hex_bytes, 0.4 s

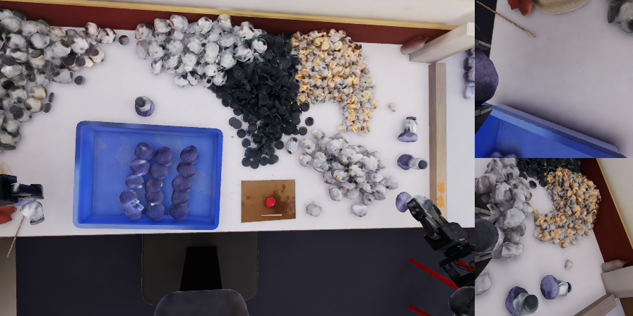R 570 677 -141, -23 65 72, 93 36 -3, 39. L -408 692 -104, 8 97 -24, 98 -3 20, 59. Camera 854, 12 99 -2, 99 -12 0

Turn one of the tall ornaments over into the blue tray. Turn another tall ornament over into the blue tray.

80A5D38FD9A88008ACBBE8888ED79B7F59B38538C6
